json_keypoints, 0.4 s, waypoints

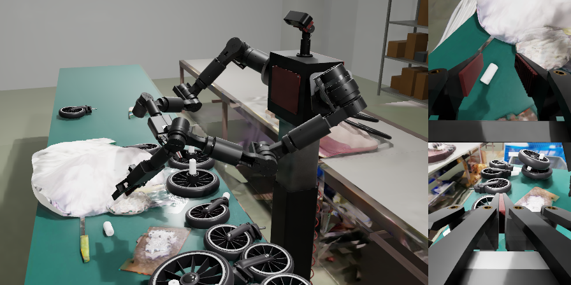R 493 49 224, -14 88 -46, 99 16 1, 0. L 736 139 146, 43 -58 -69, -85 -51 -11, 49. Camera 942 1674 897, -32 -88 -34, -94 34 0
{"right": {"points": [509.5, -56.0, 279.4, 482.8, 47.5, 224.1, 502.5, 50.8, 224.2]}, "left": {"points": [684.5, 207.8, 229.0, 707.0, 121.2, 142.0, 765.8, 156.3, 149.5]}}

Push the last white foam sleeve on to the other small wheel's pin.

{"right": {"points": [509.6, -56.0, 279.5, 482.9, 47.6, 224.2, 502.7, 50.8, 224.3]}, "left": {"points": [711.4, 218.5, 146.5, 741.1, 141.6, 52.4, 798.2, 180.8, 64.7]}}
